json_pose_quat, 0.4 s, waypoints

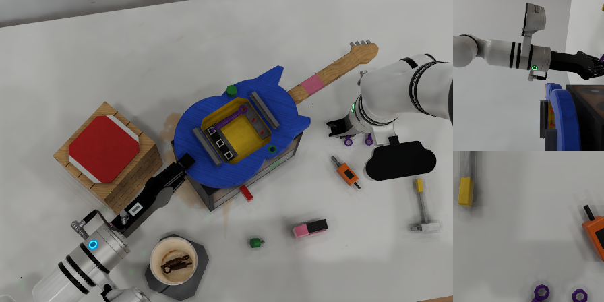R 396 -264 11, 14 0 -99, 6 100 0, 8. L 360 17 151, 54 -84 0, 0 0 -100, 18. Camera 109 15 1037, 28 -6 -96, -22 -97 0
{"right": {"position": [0.396, -0.264, 0.011], "rotation": [0.071, 0.030, 0.997, 0.000], "gripper": 0.008}, "left": {"position": [0.360, 0.017, 0.151], "rotation": [0.198, -0.202, 0.679, -0.678], "gripper": 0.018}}

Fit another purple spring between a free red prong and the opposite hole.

{"right": {"position": [0.395, -0.264, 0.026], "rotation": [0.069, 0.034, 0.997, -0.002], "gripper": 0.000}, "left": {"position": [0.359, 0.017, 0.150], "rotation": [0.198, -0.204, 0.681, -0.675], "gripper": 0.000}}
